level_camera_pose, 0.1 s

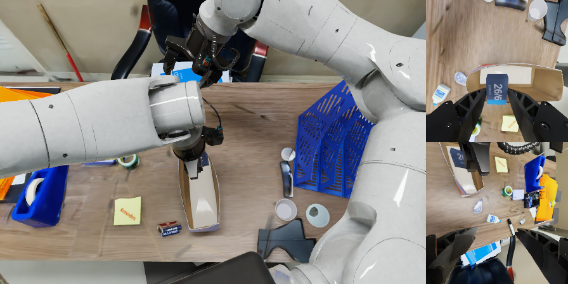R -68 497 413, -44 90 -5, -89 -43 11, 76. L -47 609 234, 9 100 1, 16 0 -99, 35. Camera 770, 0 90 43, 100 0 0
R483624353456590495411457511076 L488652309509600501516500401035

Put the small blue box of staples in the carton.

R483624353456590495411457511077 L488653309509600501516499401000
